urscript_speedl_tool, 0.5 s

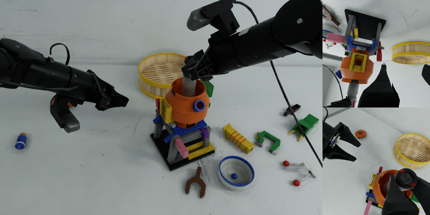R 69 259 411, -53 64 55, 71 -2 70, 30. L -103 344 419, 64 64 42, -62 11 78, 63. Camera 515, 1 67 74, 100 -1 0

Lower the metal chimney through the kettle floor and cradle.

speedl(in_tool([-0.015, 0.000, 0.012, -0.02, -0.02, -0.01]), a=5) # right
rq_move(185) # right
speedl(in_tool([0.000, 0.000, 0.000, 0.00, 0.00, 0.00]), a=5) # left
rq_move(95) # left
